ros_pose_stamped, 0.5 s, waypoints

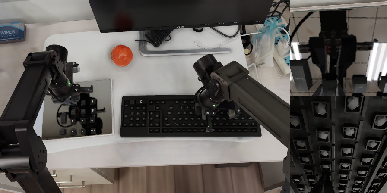R 317 -91 25, 0 24 -97, -100 2 0, 0. L 361 313 24, -3 0 -100, 6 -100 -1, 16. Camera 5 7 867, 40 7 -91, 0 -100 -8
right_pose: {position: {x: 0.3169, y: -0.0907, z: 0.0247}, orientation: {x: -0.694, y: 0.709, z: 0.087, w: 0.086}}
right_gripper: {position: 0.0000}
left_pose: {position: {x: 0.3613, y: 0.3130, z: 0.0243}, orientation: {x: -0.999, y: -0.028, z: 0.017, w: 0.002}}
left_gripper: {position: 0.0165}

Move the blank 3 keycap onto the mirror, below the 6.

right_pose: {position: {x: 0.3151, y: -0.0870, z: 0.0166}, orientation: {x: -0.698, y: 0.705, z: 0.094, w: 0.083}}
left_pose: {position: {x: 0.3630, y: 0.3117, z: 0.0203}, orientation: {x: -1.000, y: -0.024, z: 0.011, w: 0.003}}
left_gripper: {position: 0.0315}
